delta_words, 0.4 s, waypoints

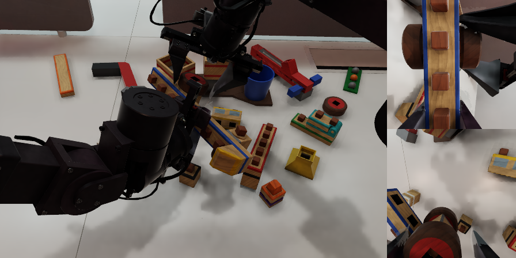R 12 369 445, -35 93 7, 93 35 -3, 68. L 21 381 369, 47 37 80, 33 -92 23, 31. Camera 533, 2 74 68, 100 -2 0

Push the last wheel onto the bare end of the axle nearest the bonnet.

R right 11 up 22 away 9 tipaway 1 open 1 L left 3 down 7 near 2 tipnear 1 tipleft 1 close 31
